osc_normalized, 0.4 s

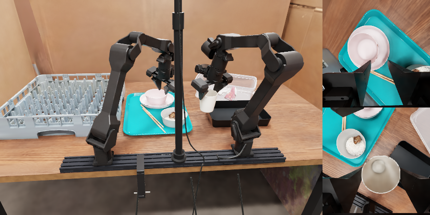R 224 -170 149, 23 13 -96, 50 -87 0, 74. L 385 5 106, 31 1 -95, -71 -66 -24, 40. Camera -611 104 556, 87 -8 -48, -9 -100 0

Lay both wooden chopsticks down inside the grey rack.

[0.000, 0.000, 0.000, 0.000, 0.000, 0.000, -0.72, -0.208, 0.168, 0.028, -0.156, 0.120, 0.861, 0.07]
